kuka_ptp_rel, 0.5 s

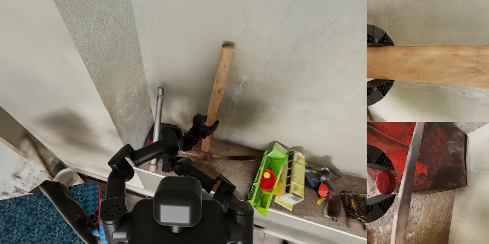R joints -38 -3 60 -79 -80 25 -72, 506 66 37, 62 -3 -78, -6 -100 -1, 42. L joints -65 16 -66 -98 77 30 40, 571 -177 345, 74 -60 -30, -61 -79 7, 48. Camera -125 -18 1387, 55 1 -84, 1 -100 0

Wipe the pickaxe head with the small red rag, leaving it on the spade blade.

R: PTP_REL {A1 -0.72, A2 -0.77, A3 1.59, A4 -0.36, A5 -0.82, A6 -1.36, A7 0.07}
R: GRIP(57.6)
L: GRIP(87.5)
